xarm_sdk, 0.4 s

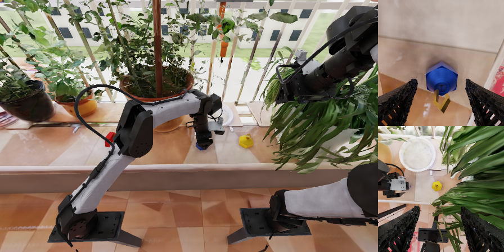R 273 -350 310, 45 2 -89, 3 -100 -1, 73. L 327 -98 40, 2 -15 -99, -99 -12 0, 85. Camera -89 -15 568, 70 -2 -72, -2 -100 1
right.set_servo_cartesian([273.5, -349.9, 310.5, -179.4, -26.9, 1.3])
right.set_gripper_position(663)
left.set_servo_cartesian([327.1, -98.0, 40.0, -179.8, -8.5, -83.0])
left.set_gripper_position(768)

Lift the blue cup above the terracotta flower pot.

right.set_gripper_position(667)
left.set_servo_cartesian([327.0, -100.0, 25.2, -180.3, -7.6, -82.6])
left.set_gripper_position(759)
